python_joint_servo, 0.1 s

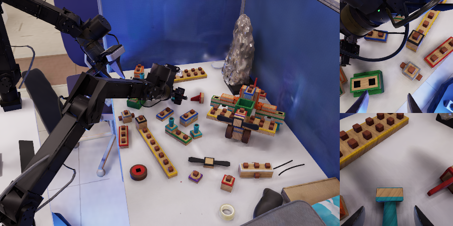R joints 33 151 122 -2 -1 -2, 575 87 36, 67 49 -56, 59 -81 0, 54. L joints -18 89 63 -22 18 31, 369 110 139, 43 -53 -73, -82 -57 -7, 44. Camera 161 -819 740, 31 71 -63, 92 -40 0
right.servo_j([0.569, 2.637, 2.125, -0.044, -0.022, -0.031])
right.gripper.move(0.054)
left.servo_j([-0.307, 1.556, 1.092, -0.387, 0.308, 0.534])
left.gripper.move(0.044)

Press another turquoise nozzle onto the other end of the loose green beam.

right.servo_j([0.570, 2.701, 2.221, -0.071, -0.021, -0.030])
right.gripper.move(0.053)
left.gripper.move(0.045)
